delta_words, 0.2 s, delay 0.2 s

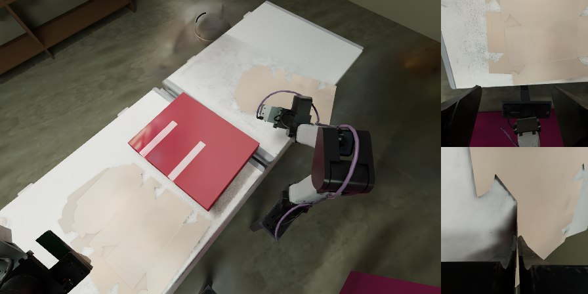R 283 739 488, -6 67 74, 23 -71 67, 2. L -304 474 -58, -34 88 32, 70 1 71, 87. Camera 777, 0 91 42, 100 0 0

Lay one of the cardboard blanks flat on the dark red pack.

R left 1 down 2 tipnear 1 tipleft 1 close 2 L right 0 tipaway 0
